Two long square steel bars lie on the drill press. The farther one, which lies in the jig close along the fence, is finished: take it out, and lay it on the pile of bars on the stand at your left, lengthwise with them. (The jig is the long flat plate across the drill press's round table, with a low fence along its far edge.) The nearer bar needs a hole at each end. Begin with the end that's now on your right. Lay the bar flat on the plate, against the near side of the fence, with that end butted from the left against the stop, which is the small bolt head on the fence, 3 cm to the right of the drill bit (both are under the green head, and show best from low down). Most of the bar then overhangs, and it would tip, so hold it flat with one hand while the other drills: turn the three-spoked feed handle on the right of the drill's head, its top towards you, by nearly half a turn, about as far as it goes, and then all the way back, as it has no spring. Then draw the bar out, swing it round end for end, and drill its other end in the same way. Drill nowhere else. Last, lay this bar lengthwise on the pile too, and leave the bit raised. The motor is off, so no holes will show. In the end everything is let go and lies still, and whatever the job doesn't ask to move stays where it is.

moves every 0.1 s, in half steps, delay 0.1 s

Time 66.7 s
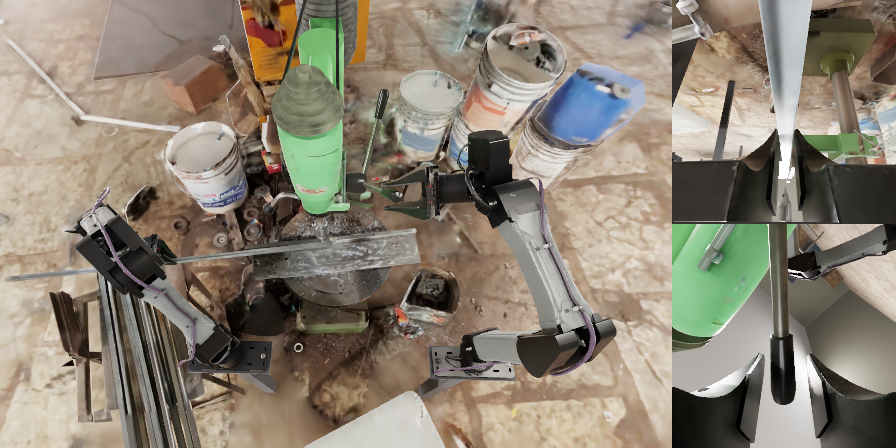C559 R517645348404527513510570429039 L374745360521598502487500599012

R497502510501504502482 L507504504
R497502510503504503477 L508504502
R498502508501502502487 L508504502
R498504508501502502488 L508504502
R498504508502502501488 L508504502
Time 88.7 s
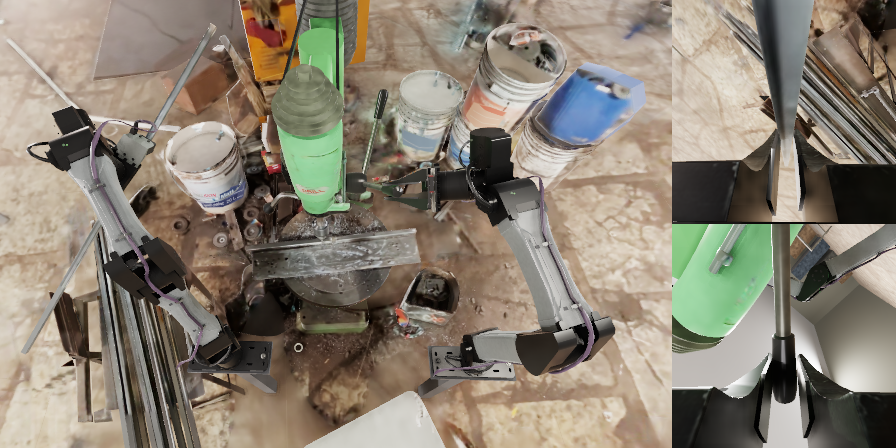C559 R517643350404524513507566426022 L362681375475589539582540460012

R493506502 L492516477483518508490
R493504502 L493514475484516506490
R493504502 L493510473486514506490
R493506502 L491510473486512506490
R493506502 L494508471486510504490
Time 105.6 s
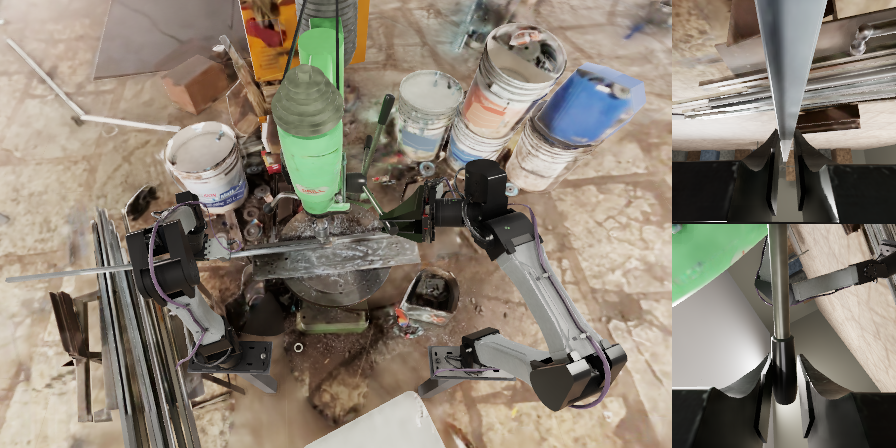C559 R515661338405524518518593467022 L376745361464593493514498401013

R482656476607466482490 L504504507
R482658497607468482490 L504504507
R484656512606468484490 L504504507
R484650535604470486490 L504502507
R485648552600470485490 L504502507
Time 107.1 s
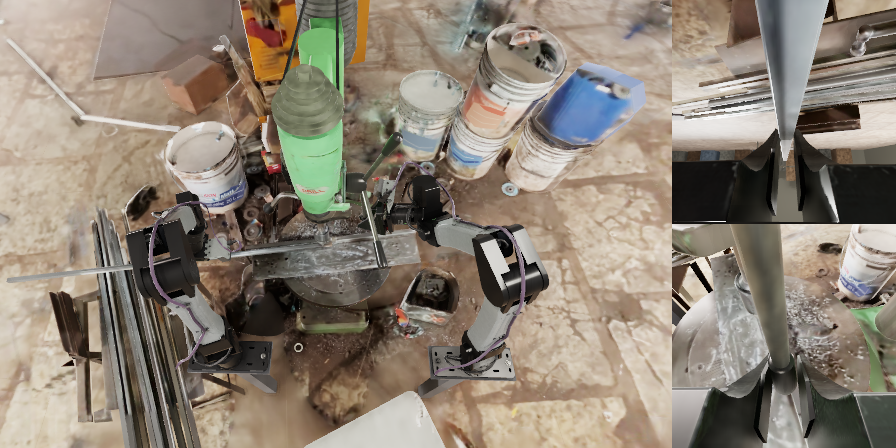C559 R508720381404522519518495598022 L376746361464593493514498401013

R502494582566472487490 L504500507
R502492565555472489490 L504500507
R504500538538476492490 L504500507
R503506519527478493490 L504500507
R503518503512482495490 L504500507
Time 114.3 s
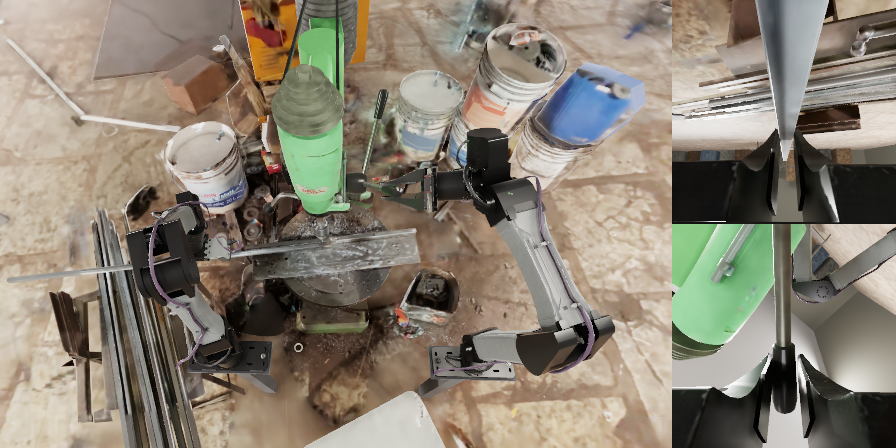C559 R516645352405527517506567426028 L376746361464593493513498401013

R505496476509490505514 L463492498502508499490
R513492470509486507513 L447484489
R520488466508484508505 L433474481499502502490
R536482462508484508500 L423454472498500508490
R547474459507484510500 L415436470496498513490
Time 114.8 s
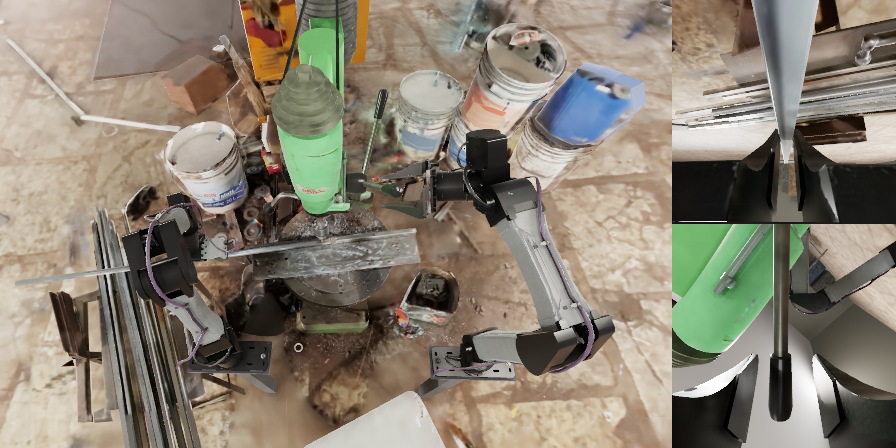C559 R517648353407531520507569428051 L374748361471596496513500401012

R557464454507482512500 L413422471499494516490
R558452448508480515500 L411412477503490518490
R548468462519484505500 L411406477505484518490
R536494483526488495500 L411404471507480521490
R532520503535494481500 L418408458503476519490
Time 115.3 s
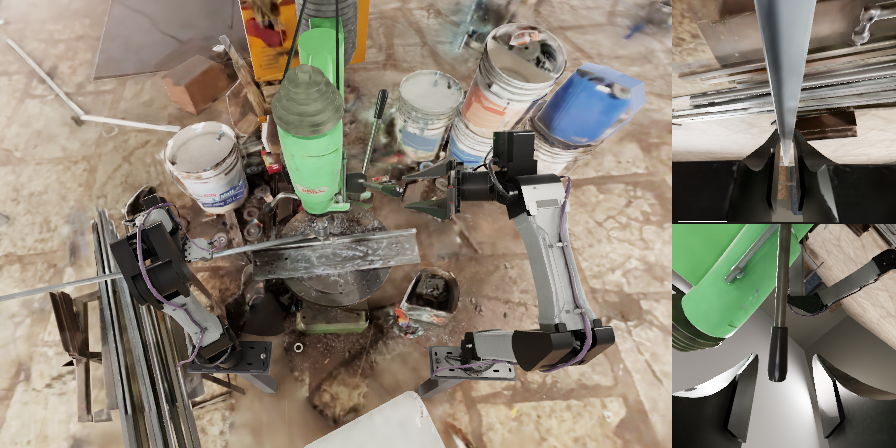C559 R528647351409534524509573433051 L364744357472596495521501402012

R538532519544500471500 L427414448499472518490
R548536528548502462500 L434418440497468518490
R554538530549502458500 L437420434495466517490
R556538530546498457500 L442424427493462517490
R555538526541496458500 L445428422491458516490
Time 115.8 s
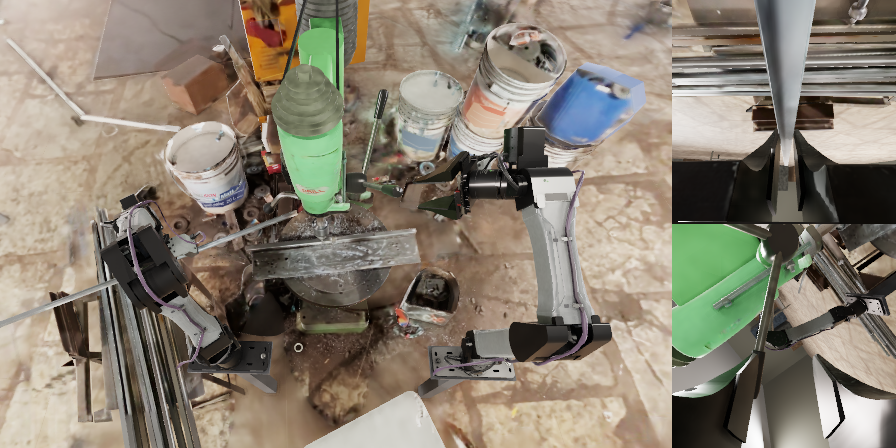C559 R537655357422549538528582451051 L357739351473596491541503409012

R546526519533494466500 L451436415489454516490
R538516513527492472500 L457446411485452515490
R521502506518492486500 L465456405482450514490
R508492500513492497500 L471464403478450510490
R499486498509492505500 L476474400474450509490
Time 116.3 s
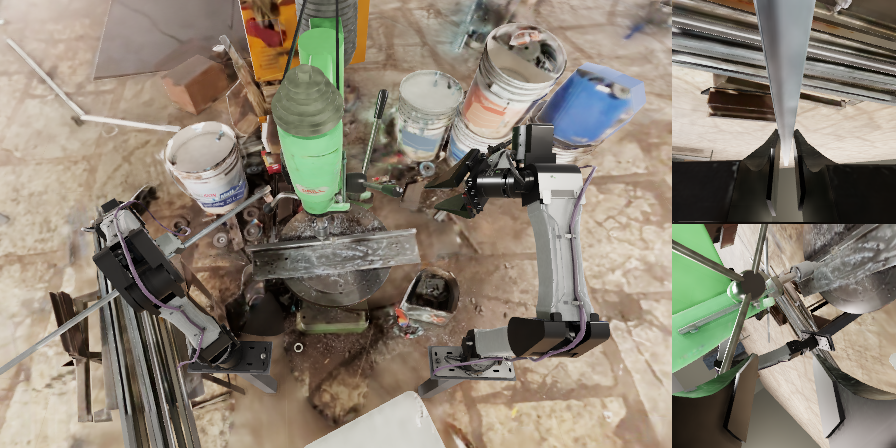C559 R545663361436561547548579463051 L354736341477596486567505425012

R495482496506492510500 L481484399473448507490
R493480496505492512500 L487492399472448504490
R493480496505492512500 L493494398472448503490
R491480495505492512500 L499498400470448502490
R487480494505490512500 L507502400471450500490
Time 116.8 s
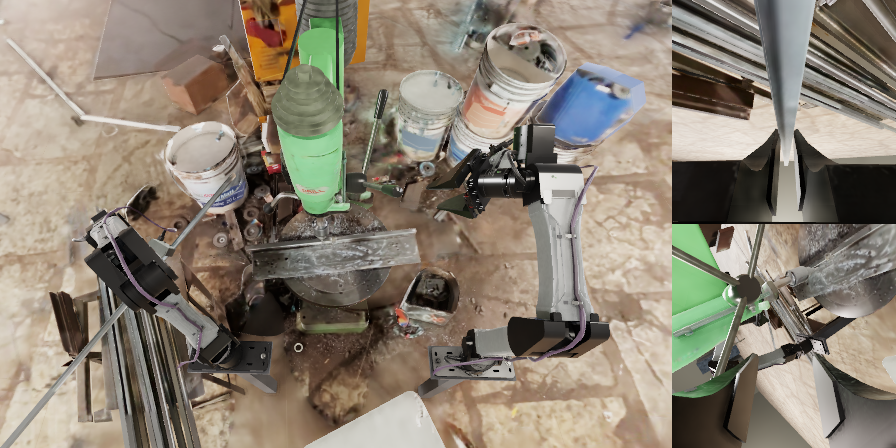C559 R546663361438562548550579464051 L354739331485596478588503453012

R487482494503492511500 L515510402470450496490
R489486495504494509500 L522514400471452494490
R492490498502496507500 L528522402472452490490
R496494501 L534528404472452488490
L536534410475454487490
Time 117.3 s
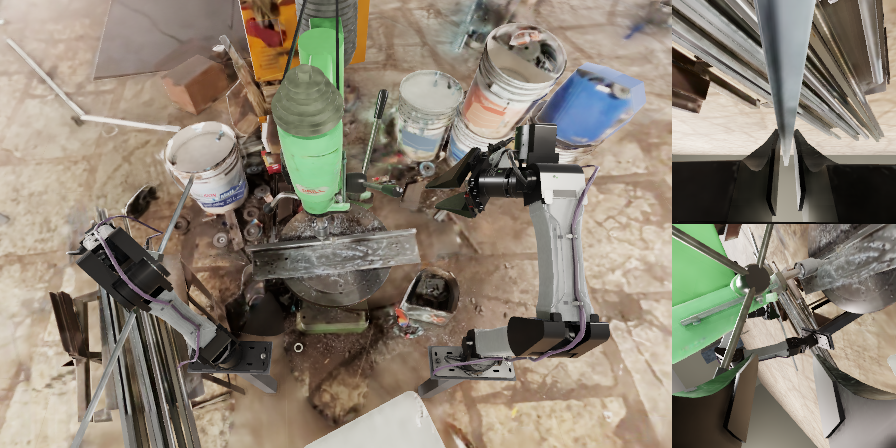C559 R545661360433558546547582467051 L356745323493596472599503486012

L539536415477456485490
R501500504 L542536418480458484490
R501500504 L545536421480458482490
R501502504 L546540426482460482490
R501502502 L547542428483462481490
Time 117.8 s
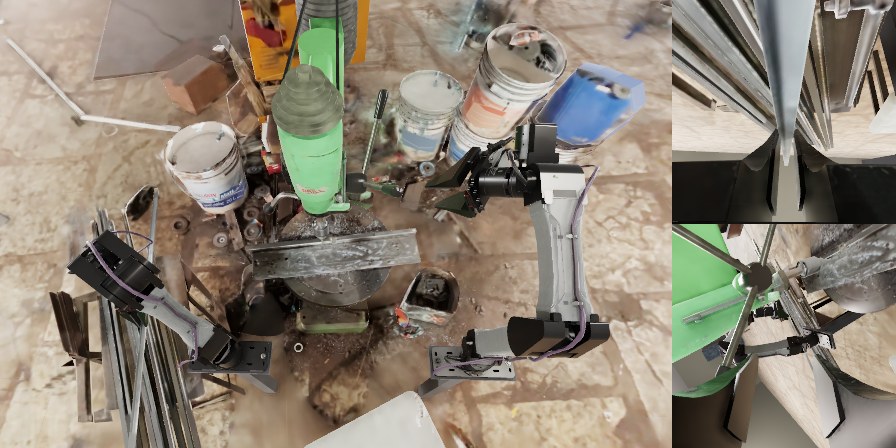C559 R544660360432557546547582468051 L359755317502596471598503518012

L547546430483466479490
L546546432485470479490
L545546436485478479490
L545546438486482477490
R502504499 L539542442486492477490
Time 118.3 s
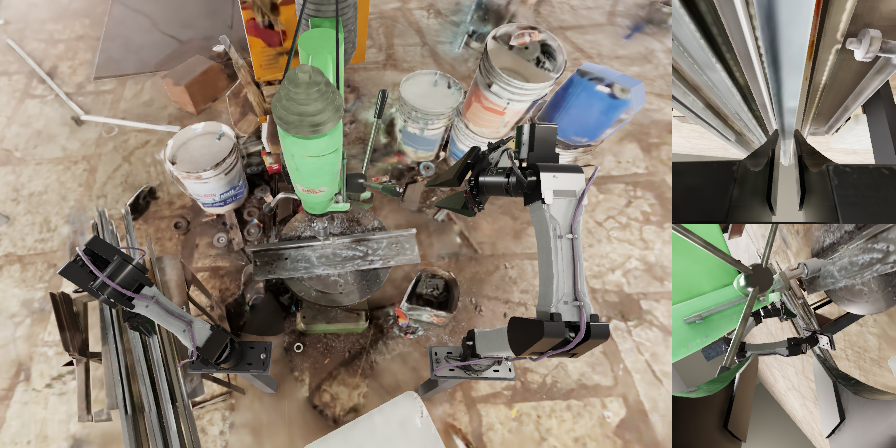C559 R544660360432557547547582468051 L361767314508596475591503542012

R502504499 L536538446483500479490
R501504498 L535528450485504479490
L530520452486504482490
L528512452486504484490
L528506452485506481490
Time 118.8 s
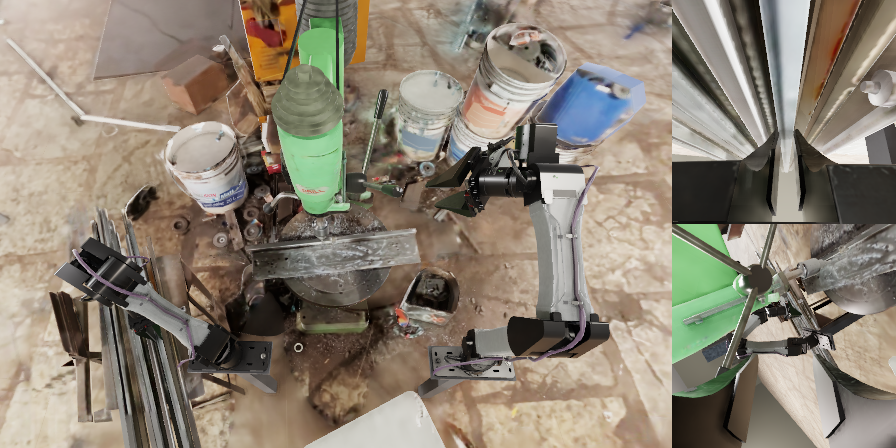C559 R545661360432557547547582468051 L362775313509596475589503545012

L528506452485506481490
L528506452485506481490
L528506452485504481490
L528506452484506483490
L528506454486504484490
L527506456486504484490
L528506458486504484490
L528506458486504484490
L527506462488504484490
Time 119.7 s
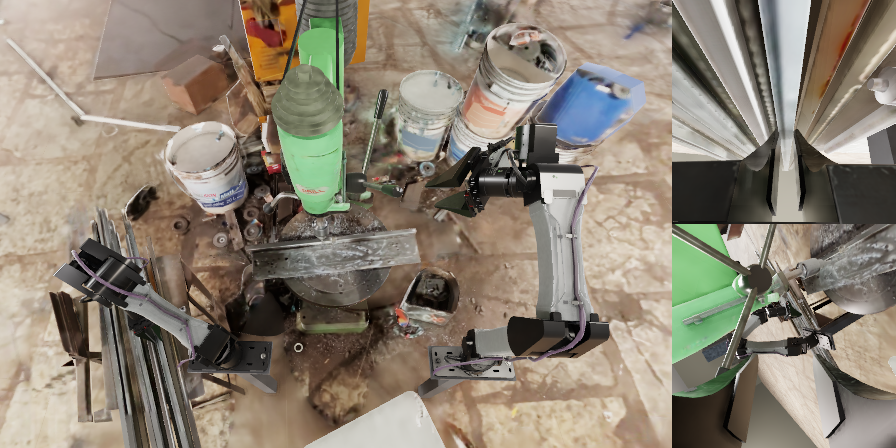C559 R545661360432557547547582467051 L361775311510596474589503545012

L528506466490504485490
L527506470490504485490
L528504475492504485490
L527504479493504488490
L526504480495504488490
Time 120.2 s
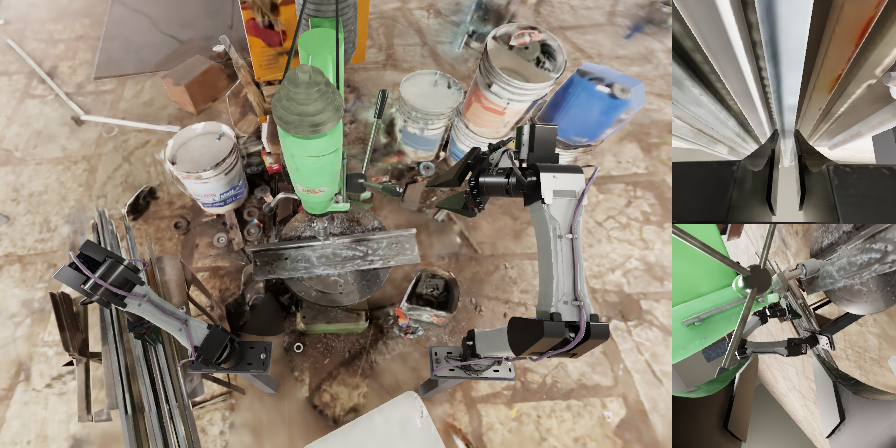C559 R545661360433557547547582467051 L362775309511595471589503544012

L526504482495504488490
L526504482495504488490
L525504484495504488490
L525504486497502489490
L524504488497502489490
L522504490499502489490
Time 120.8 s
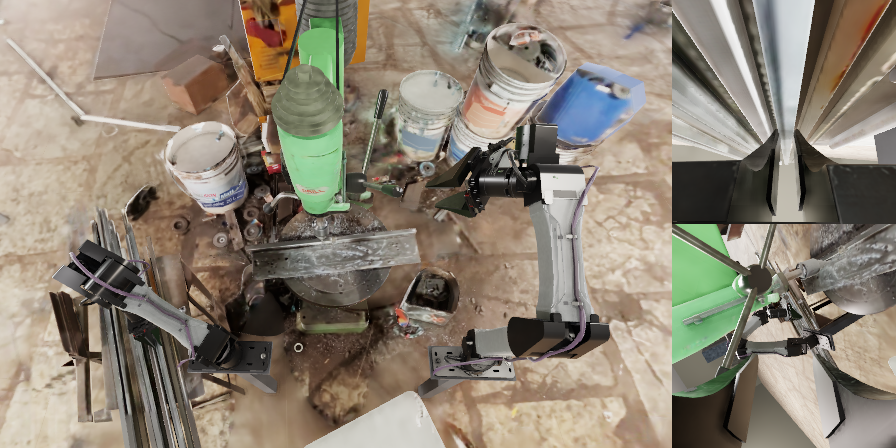C559 R545661360433557547547582467051 L362775308511595470590503544012

L521504493499502489490
L518504495498502491490
L515502500500500494490
L515504500502500494490
L510502503
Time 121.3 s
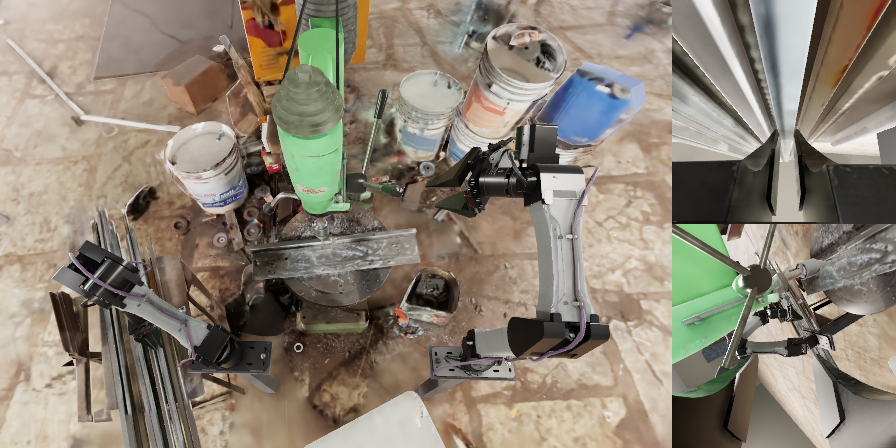C559 R545661360433557547547582467051 L363775307513594468590502543012

L510502503
L509502505
L509502505
L509502505
L509502505
L509502505
L509502505
L509502505
L509502505
L509502505504500495514
L509502505504500495513
L509502505503498497511
L494496515506498502500
L494496515
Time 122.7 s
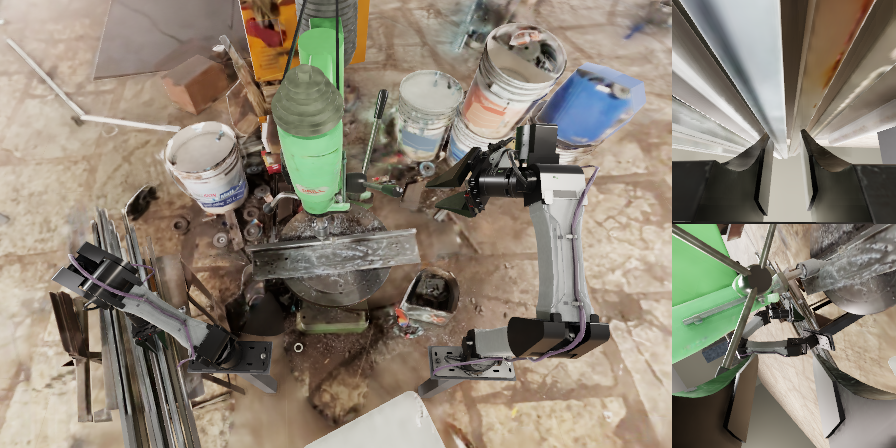C559 R545661360433557547547582467051 L366776305516593467591499542025

L494494515
L494482515
L494472515
L494448515
L494426515
L494398515505496504500
L490378520507496506500
L483378524510496509500
L473388530511496513500
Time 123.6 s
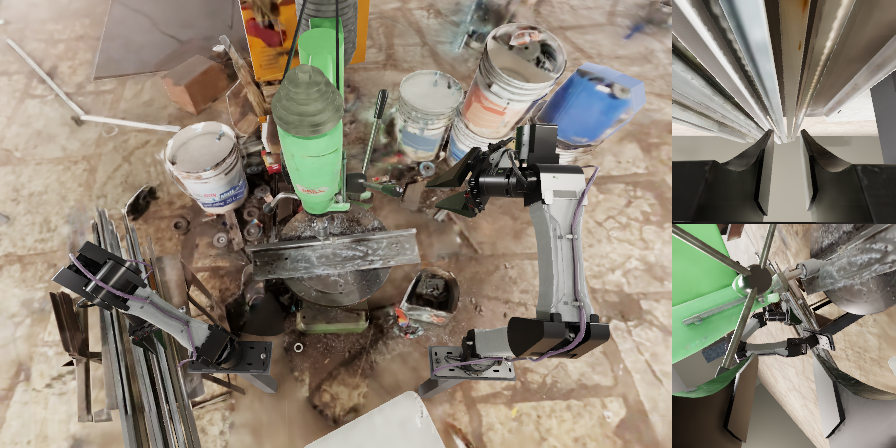C559 R545661360433557547547582467051 L368766303521591464591496541025

L471410529511496513500
L473426530512496516500
L473446528512496516500
L470456531514496518500
L468462532514496518500
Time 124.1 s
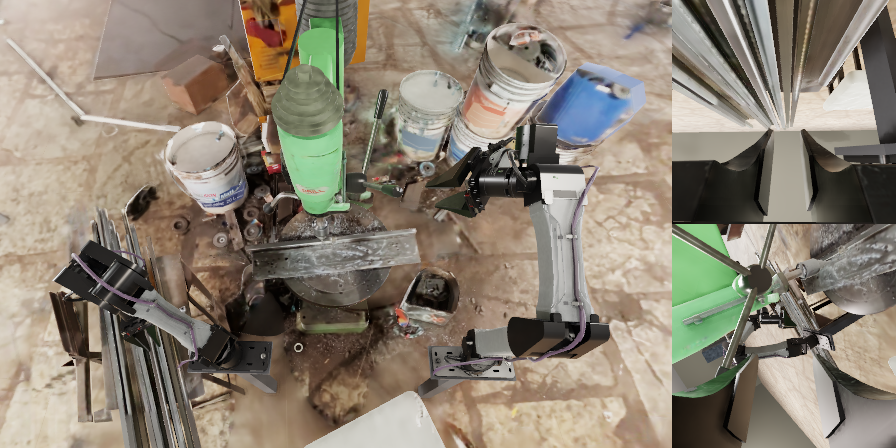C559 R545661360433557547547582467051 L369757303523590463591494541025

L464466533515496521500
L463466535515496521500
L461468535514496523500
L468470532513496520500
L481480522511496513500
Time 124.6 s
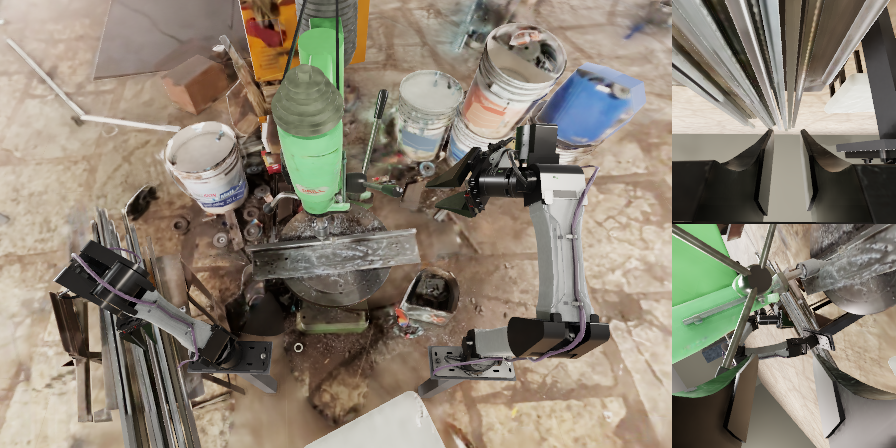C559 R545661360433557547547582467051 L365753304517592465591499542025

L494492513507496506500
L500500508
L501502504
hold
hold
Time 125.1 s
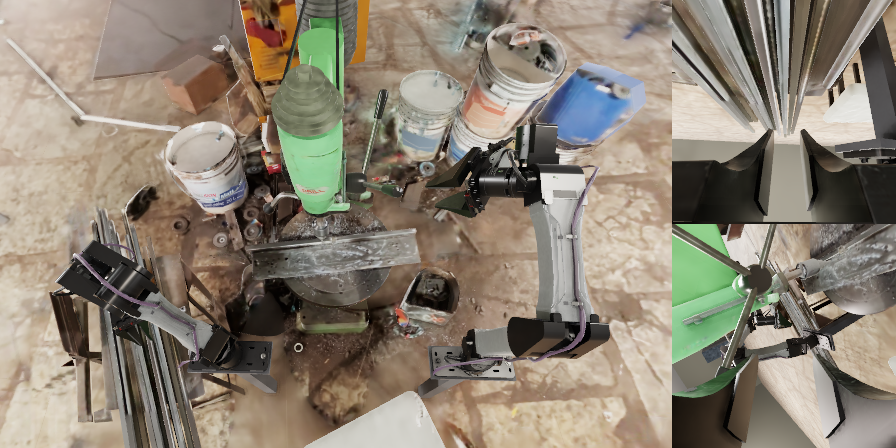C559 R545661360433557547547582467051 L365752306516593468590500543025

hold
hold
hold
hold
hold
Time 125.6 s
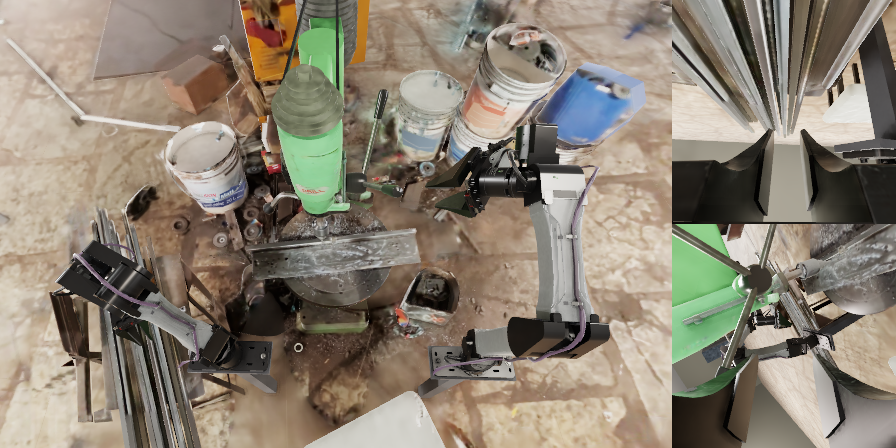C559 R545661360433557547547582467051 L365752306516593468590499544025

hold
hold
hold
hold
hold
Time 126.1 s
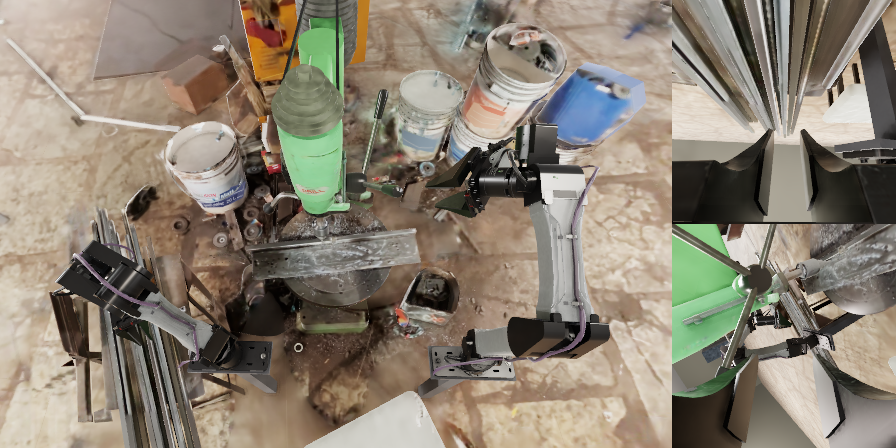C559 R545661360433557547547582467051 L365752306516594468590500544025

hold
hold
hold
hold
hold
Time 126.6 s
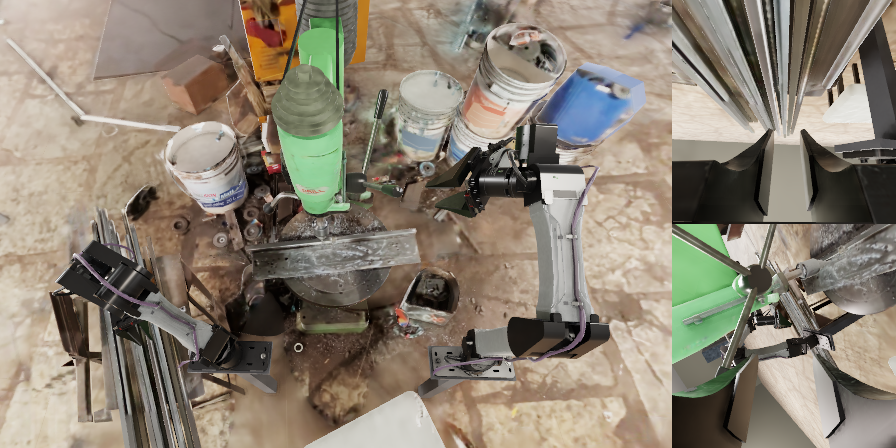C559 R545661360433557547547582467051 L365752306516594468590500544025

done
